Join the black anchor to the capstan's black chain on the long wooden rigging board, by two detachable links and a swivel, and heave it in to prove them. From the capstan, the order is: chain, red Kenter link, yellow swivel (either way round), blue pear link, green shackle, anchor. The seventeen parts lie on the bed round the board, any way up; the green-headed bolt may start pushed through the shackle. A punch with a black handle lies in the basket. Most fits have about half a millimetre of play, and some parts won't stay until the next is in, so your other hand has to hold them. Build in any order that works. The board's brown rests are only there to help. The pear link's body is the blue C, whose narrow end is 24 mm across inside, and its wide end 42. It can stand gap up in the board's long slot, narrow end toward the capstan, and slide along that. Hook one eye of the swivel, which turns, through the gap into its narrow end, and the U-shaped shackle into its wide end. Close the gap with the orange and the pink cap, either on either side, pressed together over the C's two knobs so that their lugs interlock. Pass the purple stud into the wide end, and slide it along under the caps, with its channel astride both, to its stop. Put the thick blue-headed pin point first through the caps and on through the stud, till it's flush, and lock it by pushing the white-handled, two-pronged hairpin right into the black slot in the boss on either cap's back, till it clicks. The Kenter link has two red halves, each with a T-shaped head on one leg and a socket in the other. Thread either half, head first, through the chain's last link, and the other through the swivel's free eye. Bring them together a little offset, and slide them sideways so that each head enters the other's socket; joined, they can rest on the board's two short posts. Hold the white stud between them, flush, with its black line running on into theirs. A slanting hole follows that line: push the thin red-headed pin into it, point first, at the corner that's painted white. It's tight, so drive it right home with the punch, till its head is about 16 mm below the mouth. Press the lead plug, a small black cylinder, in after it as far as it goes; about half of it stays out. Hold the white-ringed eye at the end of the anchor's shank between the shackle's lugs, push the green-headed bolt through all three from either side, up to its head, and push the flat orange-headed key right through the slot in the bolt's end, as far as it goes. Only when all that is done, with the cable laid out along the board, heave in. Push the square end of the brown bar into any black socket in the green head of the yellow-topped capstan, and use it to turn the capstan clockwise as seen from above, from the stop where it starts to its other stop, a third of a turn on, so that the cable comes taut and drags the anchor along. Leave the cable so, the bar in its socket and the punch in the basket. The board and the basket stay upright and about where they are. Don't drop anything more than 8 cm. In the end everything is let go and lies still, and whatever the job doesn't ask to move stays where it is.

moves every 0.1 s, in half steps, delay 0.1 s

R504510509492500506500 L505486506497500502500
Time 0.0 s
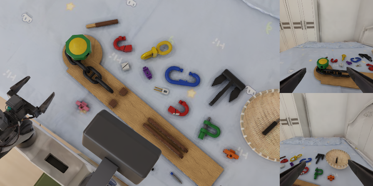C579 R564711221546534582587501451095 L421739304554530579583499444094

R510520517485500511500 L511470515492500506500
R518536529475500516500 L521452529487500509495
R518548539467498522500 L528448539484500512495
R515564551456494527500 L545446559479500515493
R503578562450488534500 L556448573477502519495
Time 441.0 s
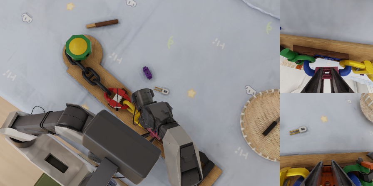C579 R522781276532595503572478435020 L510780264564560547429523567020

L499502506
R498500497 L499502506
R494498495 L499502506
R492498493500502500490 L498502507
R494500492 L499502506
R494500492 L499502506
R493500490 L499502506
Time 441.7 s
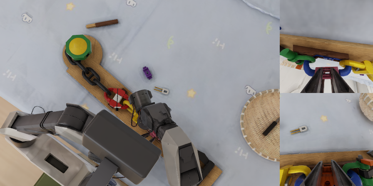C579 R520781275532595503571479433020 L510780264564560547429523567020

R492502489 L499502506
R491502487 L499502506
R488502484 L499502506
R485502483494498502490 L499502506
R485504483491498501490 L499502506
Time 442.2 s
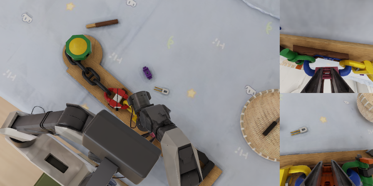C579 R520780275533594505570479431020 L510780264564560547429523567020

R485502483492496503490 L500502507
R500500500500500500490 L500502507
L500502507
L499502506
L499502506
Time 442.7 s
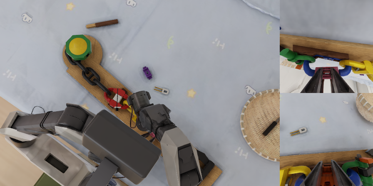C579 R520780275534594505569479431020 L510780264564560547429523567020

R501504502496496501490 L499502506
R506506505491492501490 L499502506
R506506505491492501490 L499502506
R506506505 L499502506
R505504504 L499502506
R505502504 L499502506
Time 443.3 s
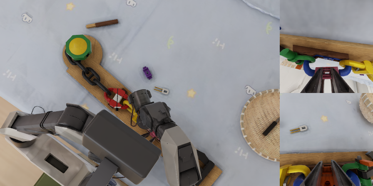C579 R521781275533594502573476436020 L510780264564560547429523567020

R505502504 L499502506
R504502502 L499502506
R504502502 L499502506
L499502506
L499502506
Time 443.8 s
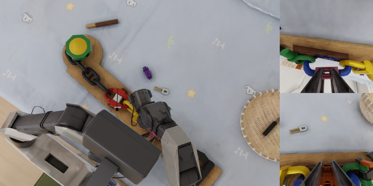C579 R521781275533594502573476436020 L510780264564560547429523567020

L499502506
L499502506
R498500497 L499502506
R495498494 L499502506
R492498493501502502490 L499502506
R490498490 L499502506
R489498488 L499502506
R488498487 L499502506
R488500487 L499502506
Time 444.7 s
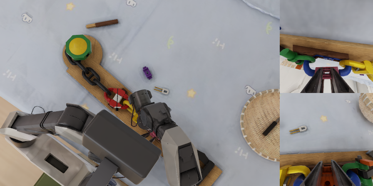C579 R520781275532595503572477434020 L510780264564560547429523567020

R488500487497500500490 L499502506
R487500485 L499502506
R484500482 L499502506
R484502482 L499502506
R483502483 L499502506
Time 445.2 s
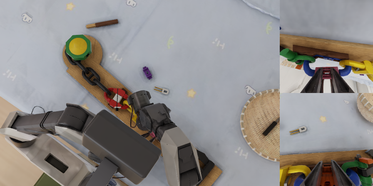C579 R520780275534594504570477433020 L510780264564560547429523567020

R483502483495498504490 L499502506
R483502483495498504490 L499502506
R500500500500500500490 L499502506
L499502506
L499502506
L499502506
R501502502498498501490 L499502506
R505504506497494502490 L499502506
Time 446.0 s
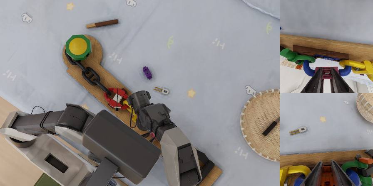C579 R520780275533594504571477433020 L510780264564560547429523567020

R505504506497496502490 L499502506
R505502504 L499502506
L499502506
L499502506
L499502506
L499502506
L499502506
L499502506
L499502506
R499500498 L499502506
R496498495 L499502506
R494498495 L499502506
R491500491 L499502506
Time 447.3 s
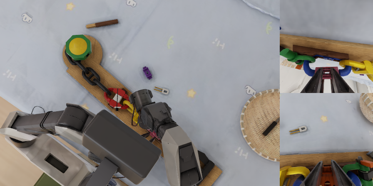C579 R521781275532595503572477434020 L510780264564560547429523567020

R490500490 L499502506
R488500487 L499502506
R488500487 L499502506
R488500487 L499502506
R488500487 L499502506
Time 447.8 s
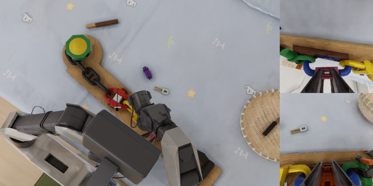C579 R520780275533594504571478433020 L510780264564560547429523567020

R485500483497500500490 L499502506
R485500483 L499502506
R485502483494496502490 L499502506
R485502483494496502490 L499502506
R485502483494496502490 L499502506
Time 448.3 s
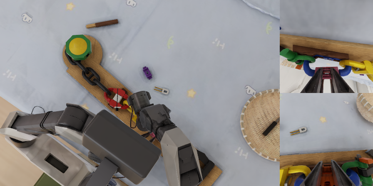C579 R520780275534594505570478432020 L510780264564560547429523567020

R485502483494496502490 L499502506
R485502483494496502490 L499502506
R500500500500500500490 L499502506
L499502506
L499502506
L499502506
R501500502 L498500501
R502500503 L499500496498500501490
R501502504 L498500497
R499502506 L497500500
R498504507 L496500501
R496504508 L494500502
R496504508 L496502501
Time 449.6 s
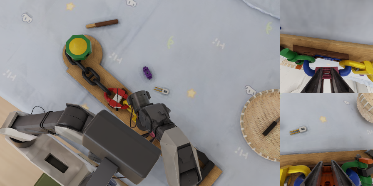C579 R520780275534594503570477433020 L510780264564561547429524566020

R498504507 L496502501
R499502506
R499502506
R499502506
R498502504
